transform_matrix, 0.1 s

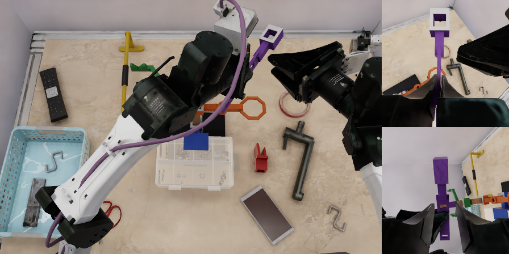R 385 -163 390, 82 54 -20, -8 -24 -97, 37. L 373 -97 388, 68 -61 -41, -56 -79 24, 5. Camera -7 1 983, 40 2 -92, 0 -100 -2
right matrix: 0.574 -0.077 0.815 0.385 -0.804 -0.243 0.543 -0.163 0.156 -0.967 -0.202 0.390; gripper: 0.037
left matrix: 0.468 -0.563 0.681 0.373 -0.065 -0.791 -0.609 -0.097 0.881 0.241 -0.406 0.388; gripper: 0.005

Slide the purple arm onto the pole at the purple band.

right matrix: 0.572 -0.066 0.818 0.399 -0.803 -0.248 0.542 -0.153 0.167 -0.966 -0.195 0.392; gripper: 0.036
left matrix: 0.470 -0.566 0.677 0.373 -0.068 -0.788 -0.612 -0.099 0.880 0.241 -0.409 0.387; gripper: 0.000
